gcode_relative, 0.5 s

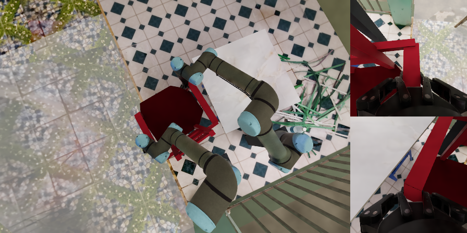R 635 178 0, -22 -23 -95, -58 82 -7, 46. L 314 591 -15, -25 -1 -97, -8 100 1, 49. Camera 349 422 1197, 9 -4 -99, -41 -91 0

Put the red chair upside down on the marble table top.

T1 G91 G1 X-0.2 Y-0.4 Z-4.8 A-1.5 B1.4 C0.0 S5.5
T2 G91 G1 X-0.7 Y-0.8 Z-4.6 A-0.1 B0.3 C0.0 S9.0
